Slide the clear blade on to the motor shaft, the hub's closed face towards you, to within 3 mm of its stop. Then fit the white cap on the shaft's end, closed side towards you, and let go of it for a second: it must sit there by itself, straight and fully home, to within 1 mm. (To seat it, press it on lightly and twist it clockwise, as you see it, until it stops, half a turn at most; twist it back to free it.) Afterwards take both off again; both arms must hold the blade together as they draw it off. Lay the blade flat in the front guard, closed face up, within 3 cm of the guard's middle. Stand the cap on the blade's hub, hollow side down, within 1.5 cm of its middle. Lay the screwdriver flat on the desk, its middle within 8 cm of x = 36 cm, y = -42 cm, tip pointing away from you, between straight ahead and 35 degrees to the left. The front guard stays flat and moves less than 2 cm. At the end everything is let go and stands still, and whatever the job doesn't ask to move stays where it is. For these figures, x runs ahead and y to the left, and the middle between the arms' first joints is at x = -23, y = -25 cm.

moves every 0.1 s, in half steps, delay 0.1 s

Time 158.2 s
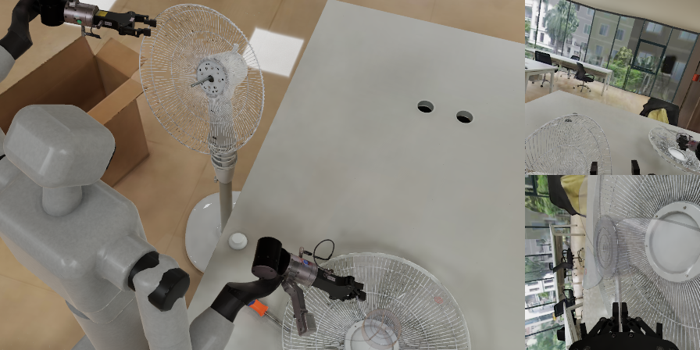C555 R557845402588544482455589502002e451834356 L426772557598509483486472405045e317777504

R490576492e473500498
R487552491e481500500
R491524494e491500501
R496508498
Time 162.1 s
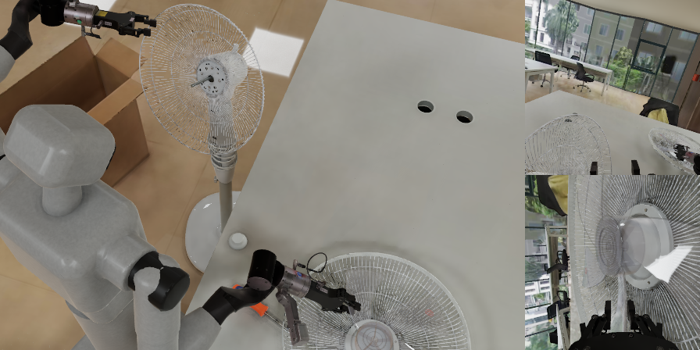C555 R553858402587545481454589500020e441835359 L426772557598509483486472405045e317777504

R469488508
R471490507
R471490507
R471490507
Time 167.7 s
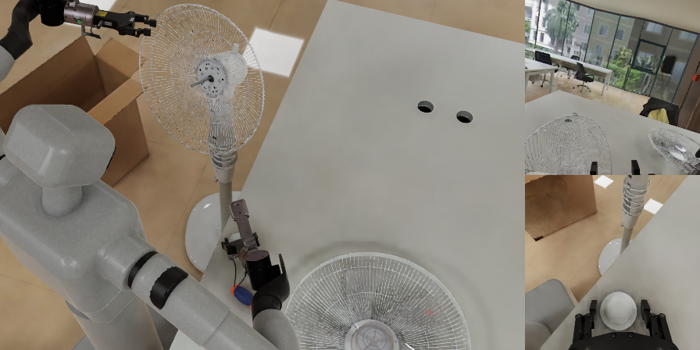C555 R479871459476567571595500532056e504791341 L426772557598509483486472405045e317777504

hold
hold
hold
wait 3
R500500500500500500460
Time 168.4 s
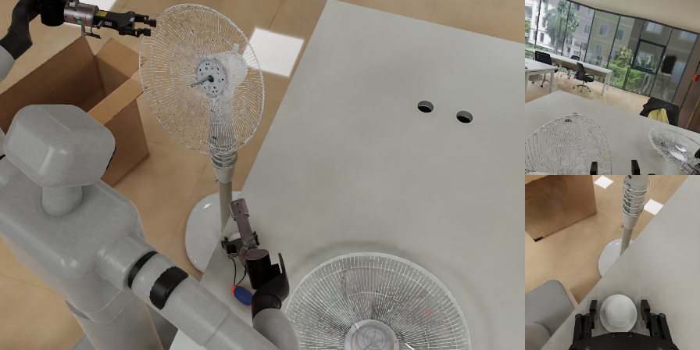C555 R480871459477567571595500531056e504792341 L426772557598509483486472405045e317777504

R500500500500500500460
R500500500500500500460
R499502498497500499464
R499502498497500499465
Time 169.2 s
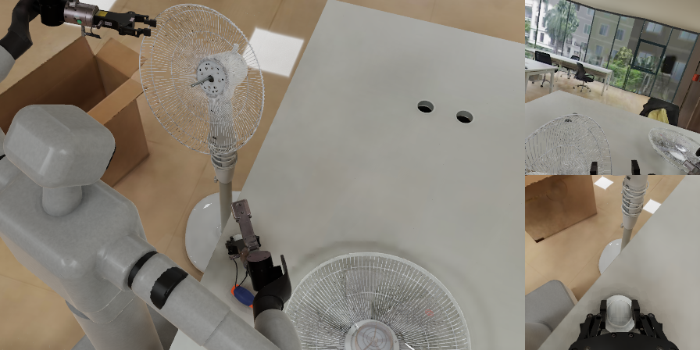C555 R483866453476566571595501531032e505781339 L426772557598509483486472405045e317777504

R541428419500498496468
R540430418498498497468
R540432418
R540434418
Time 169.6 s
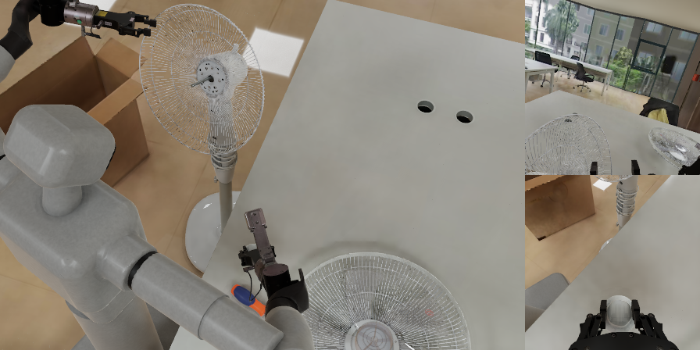C555 R492851438477566571595501531032e504750337 L426772557598509483486472405045e317777504

R541432419
R544428420
R544428420e428424479
R529458453e452468473
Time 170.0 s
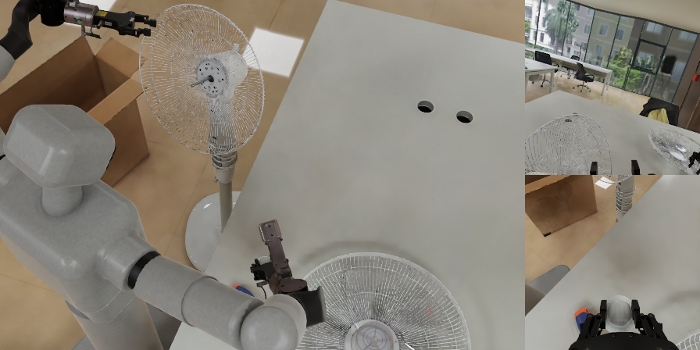C555 R499837421475568569595502532032e496728338 L426772557598509483486472405045e317777504

R519482493
R502494503
hold
hold
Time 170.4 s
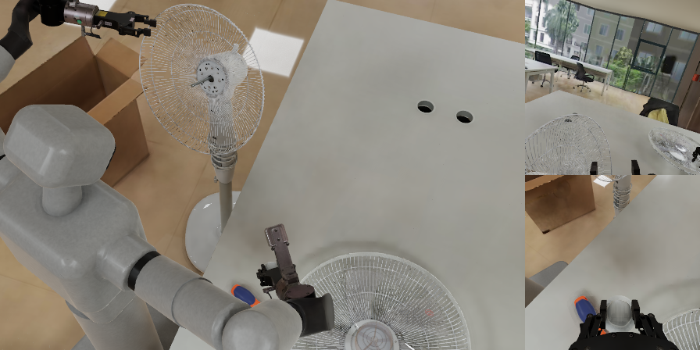C555 R502835419477567570595500531032e491725335 L426772557598509483486472405045e317777504

R512498500502504499490e500504496
R548502493502516496490e495510484
R593506482503532493490e489522471
R628508466503546493490e484532460
R648512449503556493490e483542454
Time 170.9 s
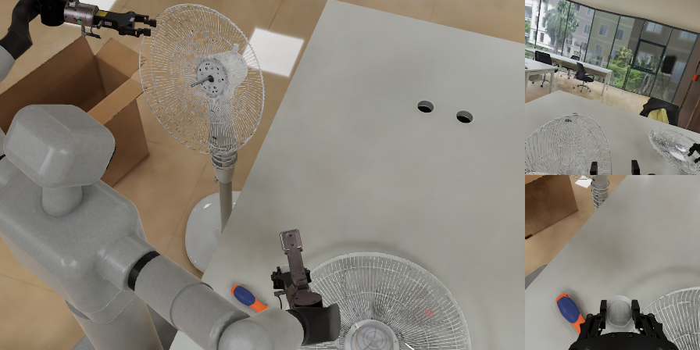C555 R518836416494567574599497510032e490730330 L426772557598509483486472405045e317777504

R657520434504560495490e483552451
R649530422505560497490e488562455
R635538414504558500490e491564460
R615544416503554505490e495562470
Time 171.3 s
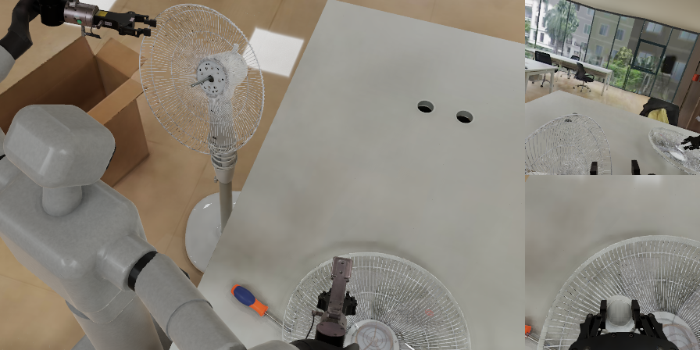C555 R548843399527566570594496467032e487740322 L426772557598509483486472405045e317777504

R594546424503546505490e498558478
R570542439500536504490e502550485
R549534455500528504490e502538492
R530520476501516502490e502522496
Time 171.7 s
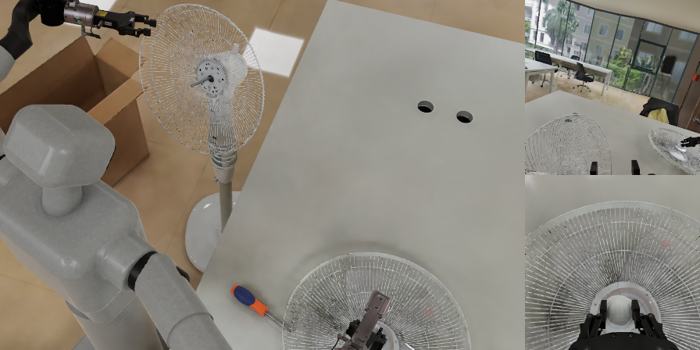C555 R564851385543567560581500442032e487749319 L426772557598509483486472405045e317777504

R512508493e502510499
hold
hold
hold
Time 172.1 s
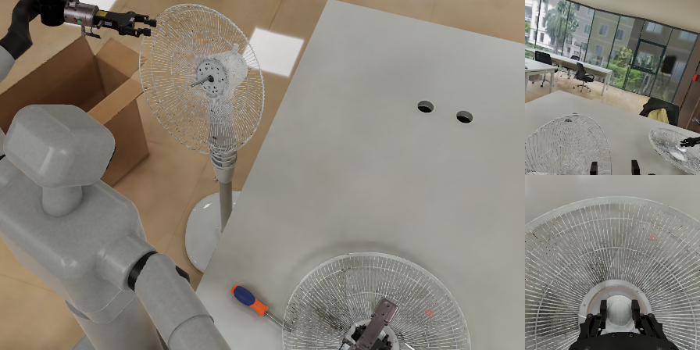C555 R565853384545567559580500440032e487751318 L426772557598509483486472405045e317777504

hold
R500502500
R500506500
R500506500
R500506500
R500506500
hold
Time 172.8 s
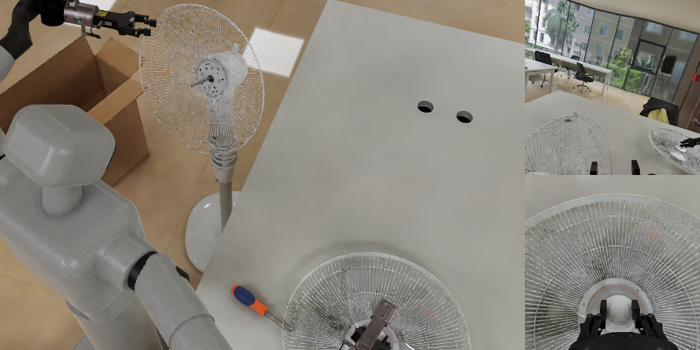C555 R565854384545567559580500440032e488752319 L426772557598509483486472405045e317777504

R500502500
R501504502
R501506502
R500506500e511494510
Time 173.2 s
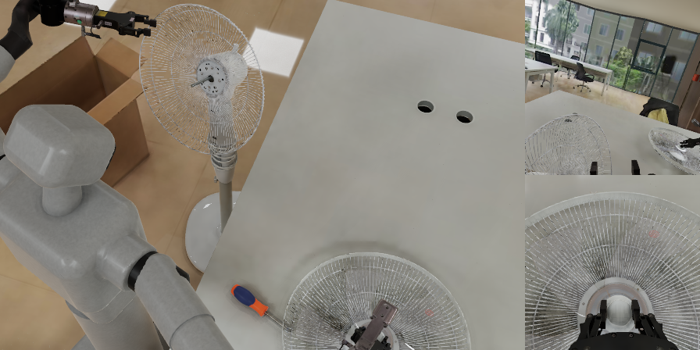C555 R565855384545567559580500440032e488752319 L426772557598509483486472405045e317777504

R499508498e511494510
R496510498
R500500500500500500490
hold
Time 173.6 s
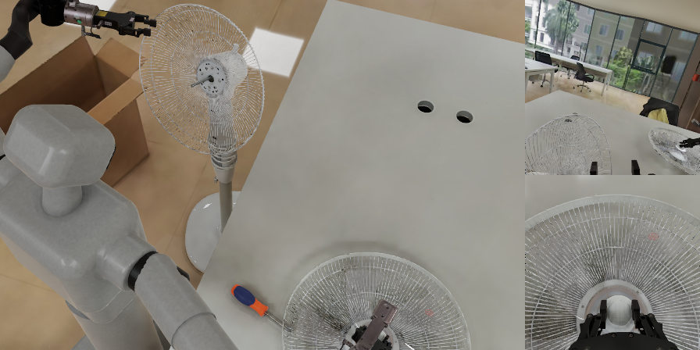C555 R566855385545566560580499440032e489751320 L426772557598509483486472405045e317777504

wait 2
R500500500500500500522
R500500500500500500522
R500502500500500500519
R500500500500500500505
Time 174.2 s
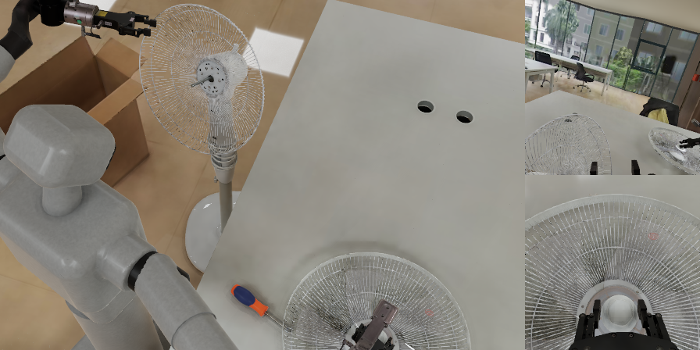C555 R566855385545566560580499440050e489751320 L426772557598509483486472405045e317777504

hold
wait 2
R493466493
R488432484
R484408479
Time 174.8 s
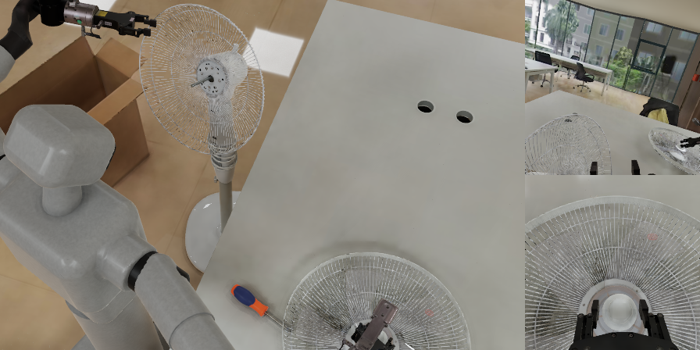C555 R565848383545566560580500440052e485747318 L426772557598509483486472405045e317777504

R483400480
R491418482506496501500
R499458491506496501500
R499502487e521460529
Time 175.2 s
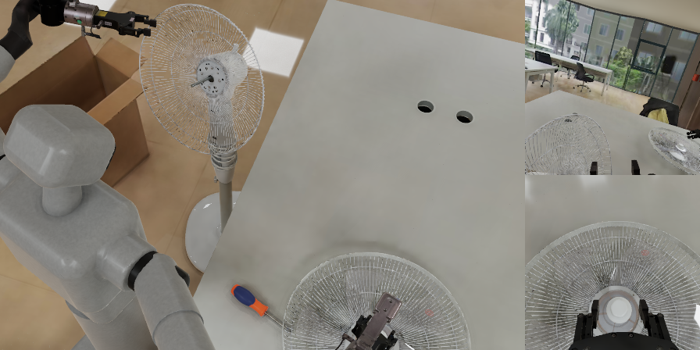C555 R563833380544564563581502441052e478739317 L426772557598509483486472405045e317777504

R498502497e513480518
R496504498
hold
hold
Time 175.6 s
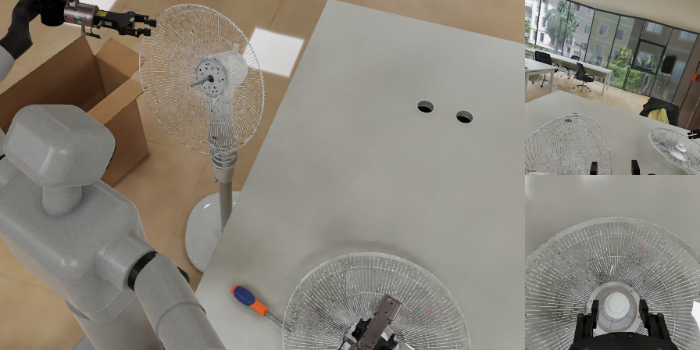C555 R563833379544565562581502441052e480735320 L426772557598509483486472405045e317777504

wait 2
R489504512501494502500e502504499
R458516538501482509500e503514493
R418530573501464516500e504530488
R382532598501450523500e509544485
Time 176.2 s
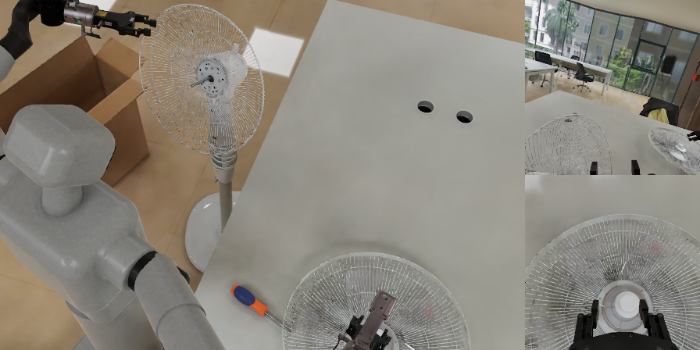C555 R554837386530568567588506453052e481738319 L426772557598509483486472405045e317777504

R360528605497440525500e511554484
R352518596493434523500e516562488
R359508577491432520500e519564493
R377498556487436513500e522562498
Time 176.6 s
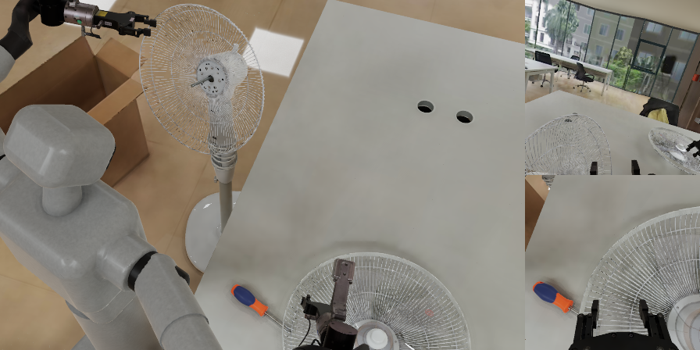C555 R523843403485575565597522497052e483748317 L426772557598509483486472405045e317777504

R401492539484444508500e524556504
R429486526483452503500e524548508
R454486517485462498500e524538511
R473486513488474496500e517526508
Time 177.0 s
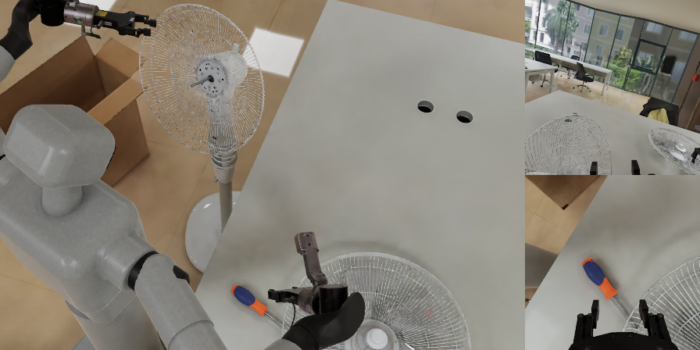C555 R508842406464581546593528524052e487757317 L426772557598509483486472405045e317777504

R485490507493486497500e510516505
R494494506e503506501
R498498504
hold
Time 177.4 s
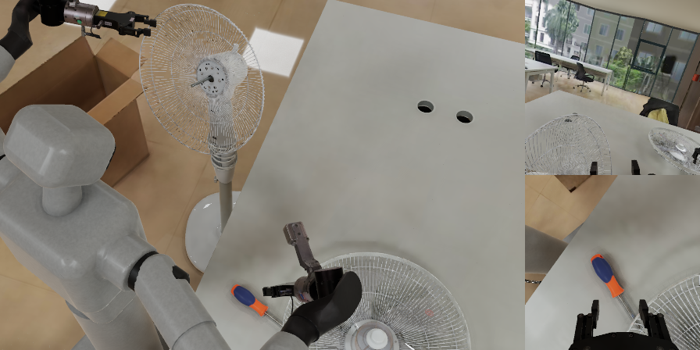C555 R505841407461584539591527531052e490760319 L426772557598509483486472405045e317777504

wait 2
R494504502497496499500e505502504
R479518508493486500500e522508517
R460534516485474498500e546514535
R446546520478462495500e563518555
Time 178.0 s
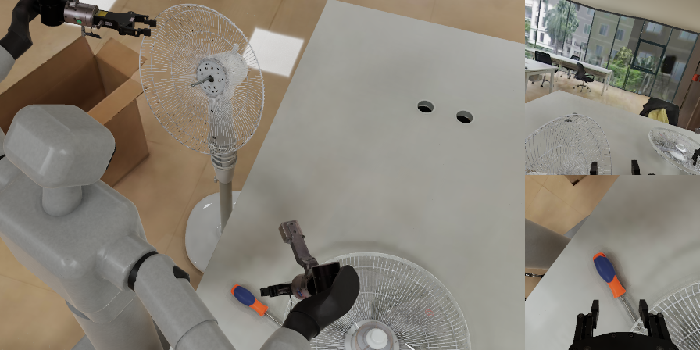C555 R502845408459586530588528538052e495762323 L426772557598509483486472405045e317777504

R440548521476454492500e573520574
R443548522473450487500e576520589
R448544519474448481500e573518600
R455538522477448479500e562514605
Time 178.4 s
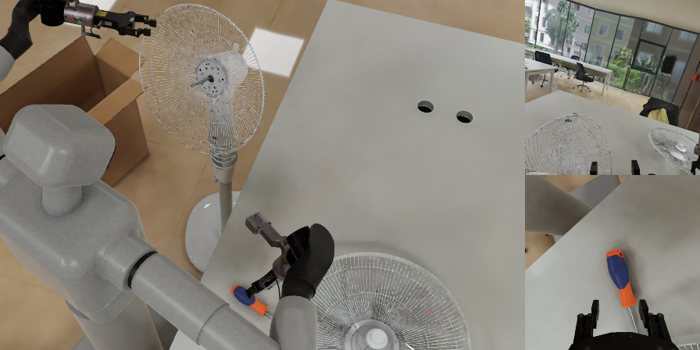C555 R492855412465593499574529560052e508765339 L426772557598509483486472405045e317777504

R470526524482452476500e551506603
R480516525488460477500e536502591
R486510519494470483500e523500570
R491506513495482489500e512500542
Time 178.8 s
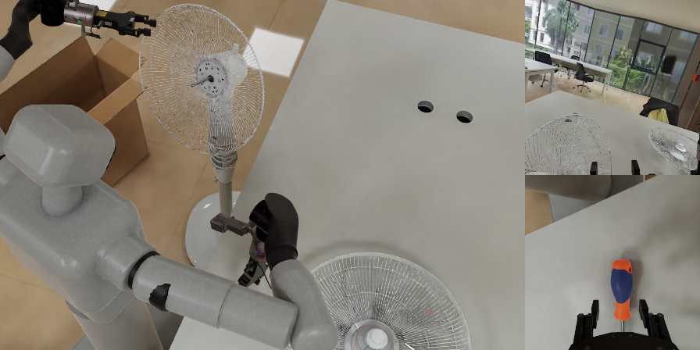C555 R487859416483597482559525577052e516767355 L426772557598509483486472405045e317777504

R496502505498492494500e505500518
hold
hold
hold
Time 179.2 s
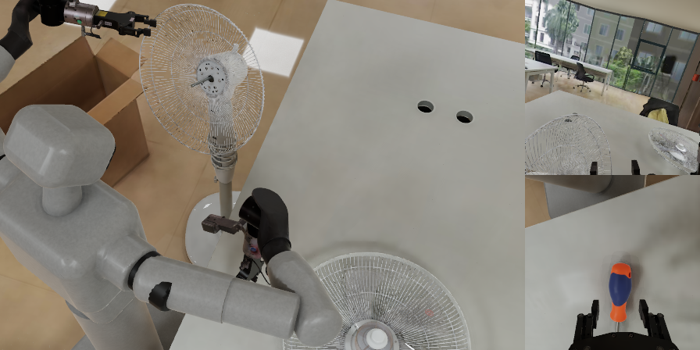C555 R487859417486597480557524579052e517767359 L426772557598509483486472405045e317777504

hold
R501526497501502502500e501508502
R498574489501506502500e501524509
R495586477497506502500e502532511
R492550477494502502500e500520507
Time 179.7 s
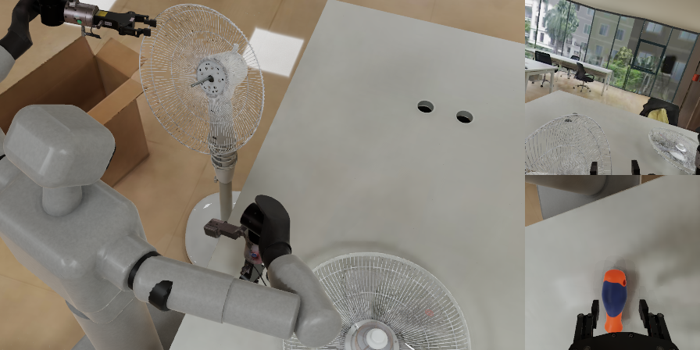C555 R487870416485597482559523577052e517769360 L426772557598509483486472405045e317777504

R496514490
R501502502
hold
hold
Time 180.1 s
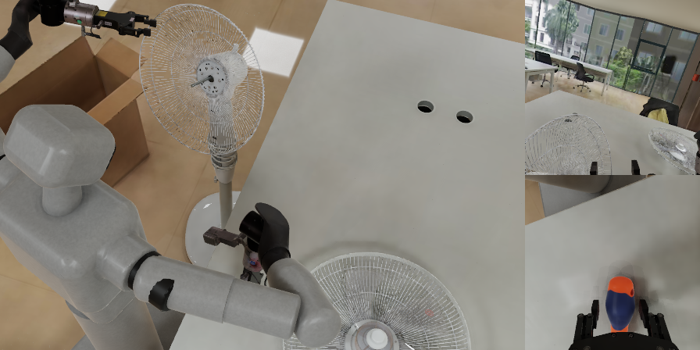C555 R486871415485597481559524577052e517771361 L426772557598509483486472405045e317777504

hold
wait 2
R500500500500500500460
R500500500500500500460
R500500500500500500460
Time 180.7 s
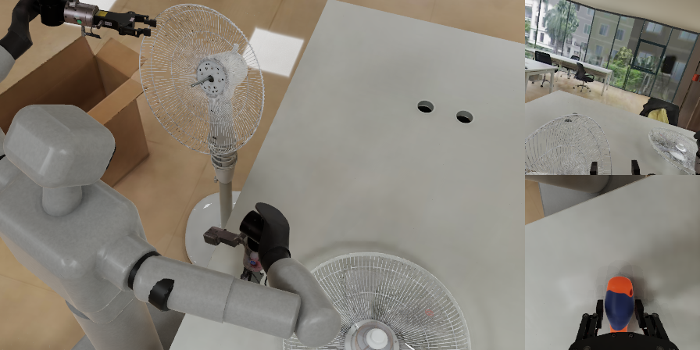C555 R486871415485597481559524577039e518771361 L426772557598509483486472405045e317777504

R500500500500500500464
R500500500500500500464
R500500500500500500464
R506466506
R510432512
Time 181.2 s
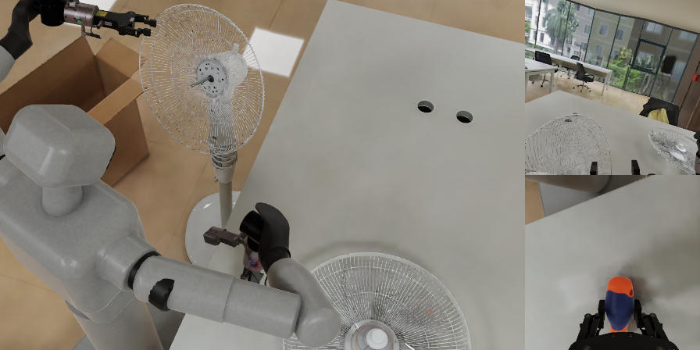C555 R486869414485597479559526576036e518770362 L426772557598509483486472405045e317777504

R506426546503494498490
R496436569503486498490
R491438579504480500490e513458580
R493440578503482498490e506448581
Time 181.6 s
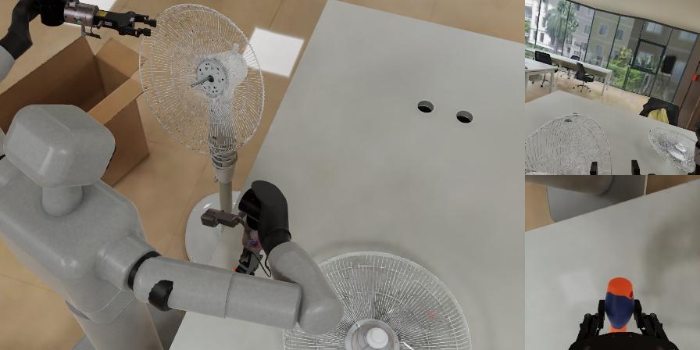C555 R485856425485597479553526581036e519765369 L426772557598509483486472405045e317777504

R499440577502482496490
R495440574502482499490
R493440575502482499490
R492440576502482499490e483438577
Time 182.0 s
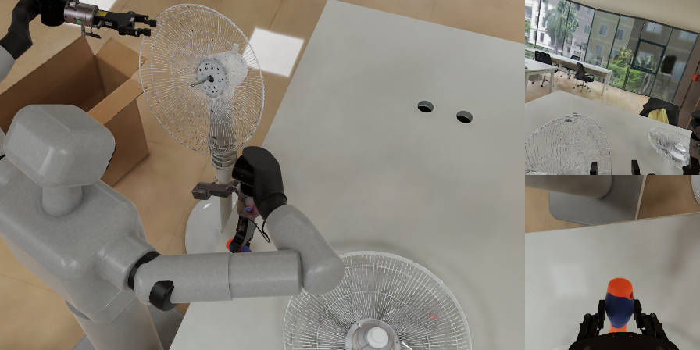C555 R483844439489597477542525587036e519757383 L426772557598509483486472405045e317777504

R495462548502490499490e485450547
R509484518501496494490
R504498500
hold
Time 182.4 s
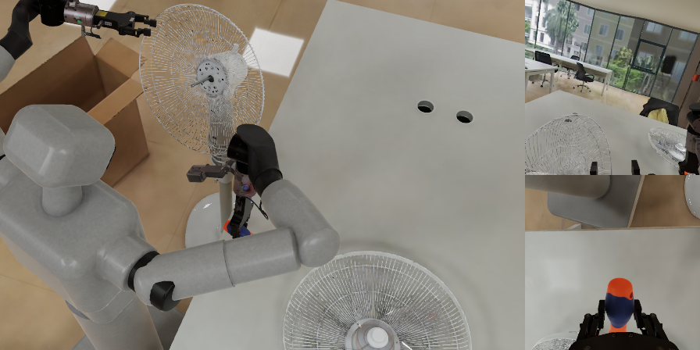C555 R482840445490597477538525589036e517751390 L426772557598509483486472405045e317777504

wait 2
R504502502502498499490e501500497
R512508511505494497490e499500503
R523514526508488495490e498502508
R534522538510482494490e496502517
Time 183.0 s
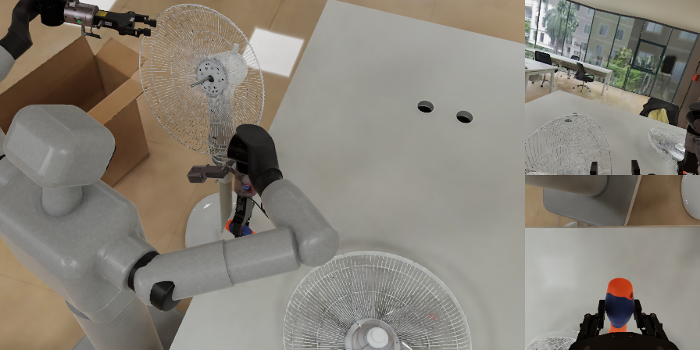C555 R485841448494598480535520592036e517751391 L426772557598509483486472405045e317777504

R540528548512476493490e496504524
R547532555512470490490e494506528
R550536563514464489490e493506533
R548538569515460486490e492508536
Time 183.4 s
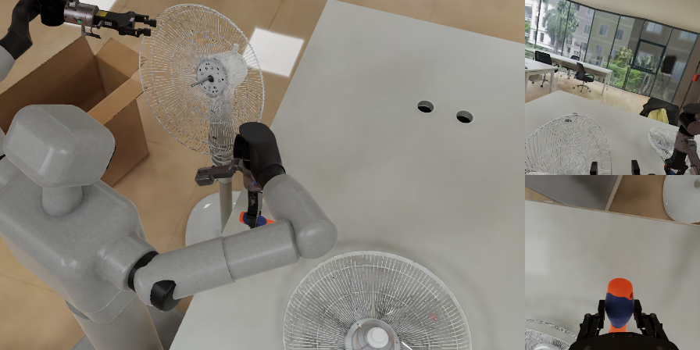C555 R495847460504599491514509599036e516752396 L426772557598509483486472405045e317777504

R549538571513456487490e490508537
R545538571510452489490e488510541
R543538568509450487490e486510542
R534538561505446490490e485512540
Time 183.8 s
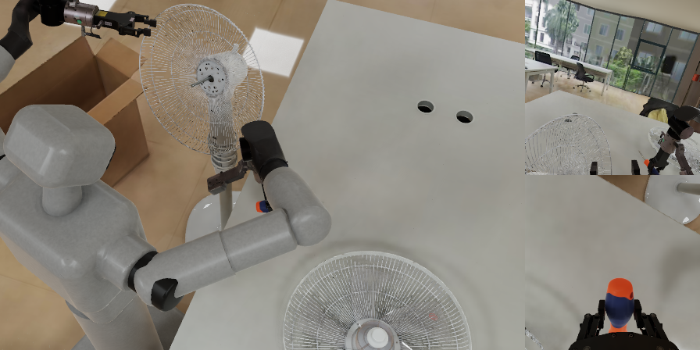C555 R505854476515599504479499598036e513753404 L426772557598509483486472405045e317777504

R526538552499444491490e483512541
R523538544496446490490e482514542
R519538533493448493490e481514541
R516536521487450494490e480514539
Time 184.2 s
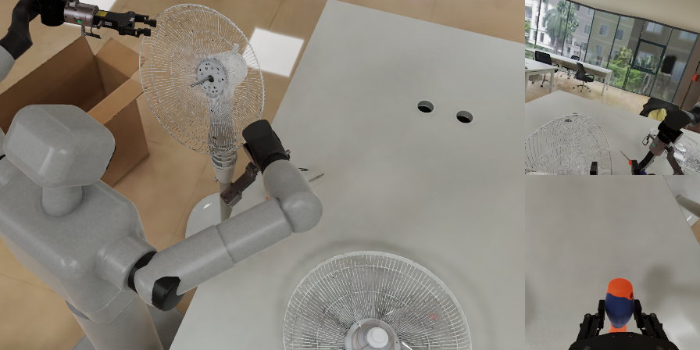C555 R510860486519598510441503581036e510755412 L426772557598509483486472405045e317777504

R512534511484452494490e479514537
R511532502482454495490e479514534
R512530493479460497490e482514531
R513524487479466497490e482514528
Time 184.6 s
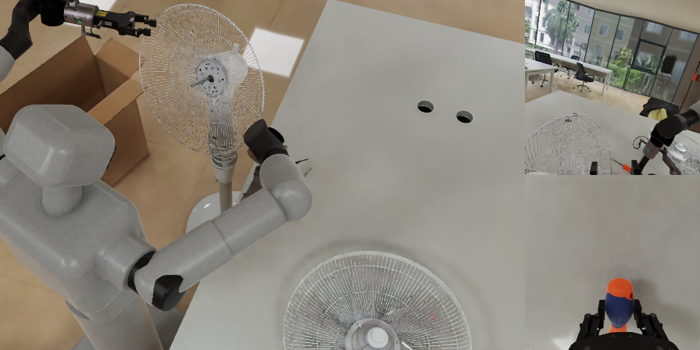C555 R513866487520598505420514558036e506757418 L426772557598509483486472405045e317777504

R512520485479470497490e483512525
R510514482480476498490e485510521
R509510485485482498490e488510515
R509508487487488499490e492508510
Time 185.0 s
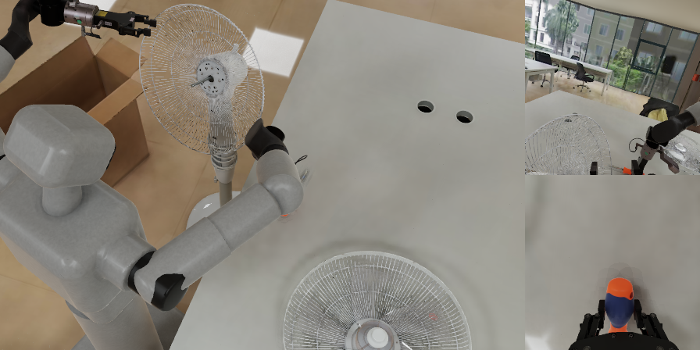C555 R516869484523597494410523537036e503759423 L426772557598509483486472405045e317777504

R504508491493494500490e495506508
R500506496e498502504
R497504495
R496502498
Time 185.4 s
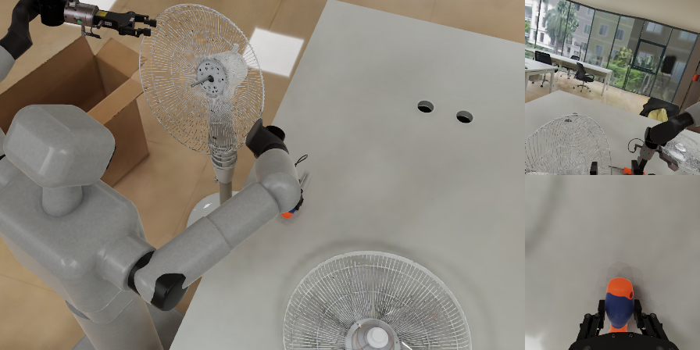C555 R517869483523597492409525534036e502760424 L426772557598509483486472405045e317777504

R496502498
R496502498
R496502498
R496502498
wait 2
R500504500
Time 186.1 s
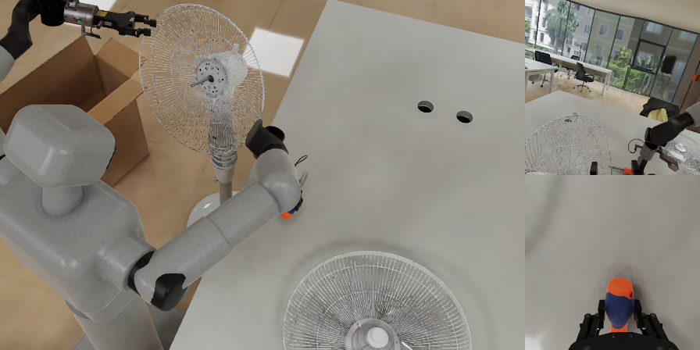C555 R516869483523597492409524533036e502760424 L426772557598509483486472405045e317777504

R500506500
R500506500
R502508499e509524492
R500500500
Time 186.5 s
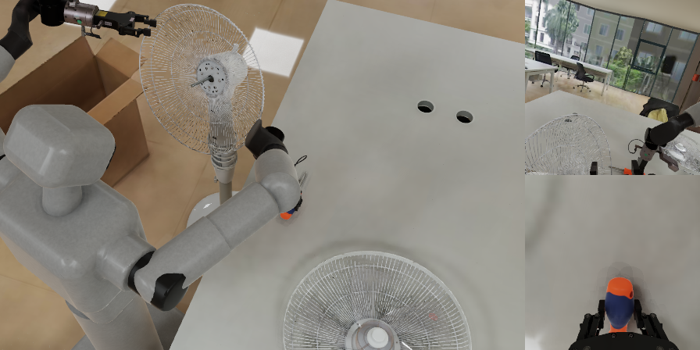C555 R516870483524597492409525532036e502761424 L426772557598509483486472405045e317777504

R500500500500500500490
hold
hold
R500500500500500500514
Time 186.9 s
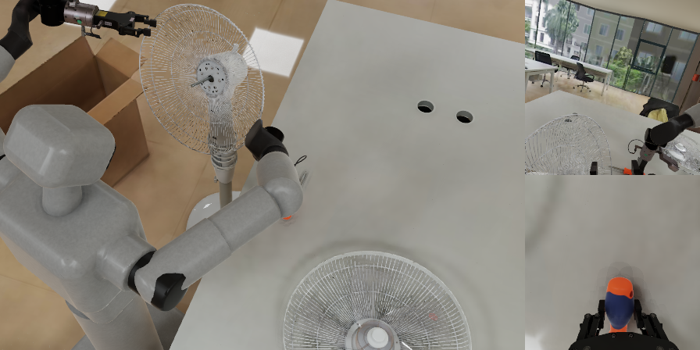C555 R516870483524597492409525533036e503762423 L426772557598509483486472405045e317777504

R500500500500500500514
R500500500500500500512
hold
hold
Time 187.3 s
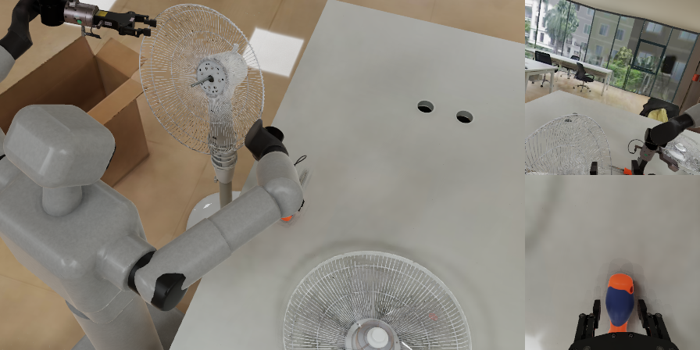C555 R516870483524597492409525533049e503762423 L426772557598509483486472405045e317777504

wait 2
R490456499
R481412500
R484388486503498498521
R488392463503498498521
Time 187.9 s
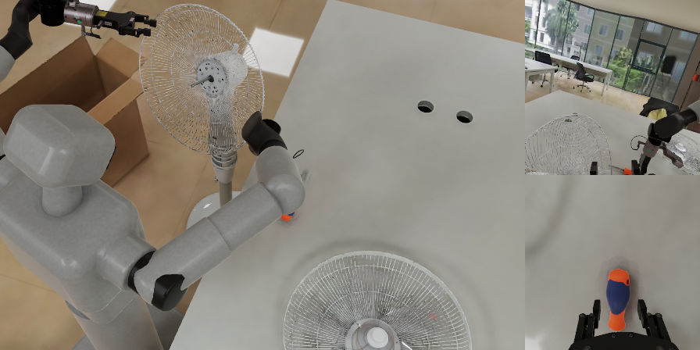C555 R513857481523597491409525532055e505753419 L426772557598509483486472405045e317777504

R491398444502500499514
R494400438e522434422
R498438463e514464451
R498478494
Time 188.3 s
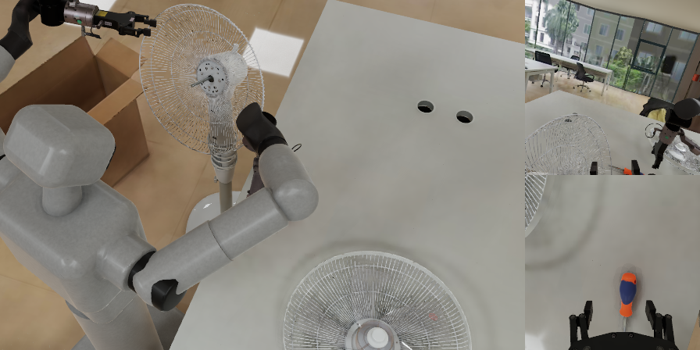C555 R511840470524597492409525532069e508742409 L426772557598509483486472405045e317777504

hold
hold
hold
hold
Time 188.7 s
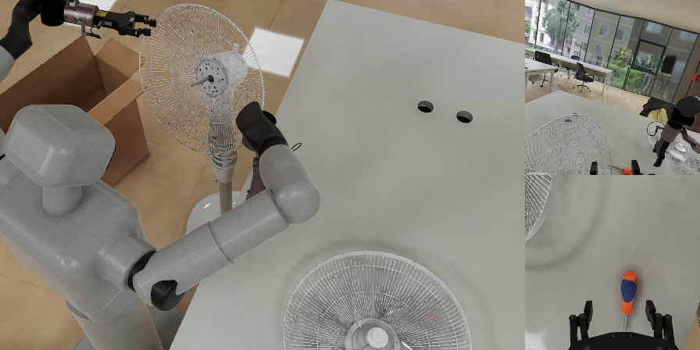C555 R511840470524597492409525532069e509741407 L426772557598509483486472405045e317777504

hold
hold
hold
hold
